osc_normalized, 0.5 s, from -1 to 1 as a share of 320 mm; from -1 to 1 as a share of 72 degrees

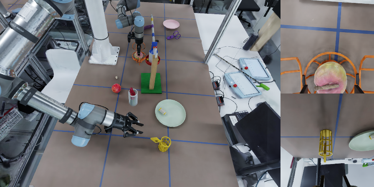R 401 -832 235, 84 -1 -54, 1 100 0, 40. L 333 -23 84, 0 0 -100, -6 100 0, 88. Camera 406 -1129 996, -2 57 -82, 100 7 2

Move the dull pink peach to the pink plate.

[0.000, 0.000, 0.000, 0.000, 0.000, 0.000, 0.09, 0.000, 0.001, -0.070, 0.000, 0.000, 0.000, -1.00]
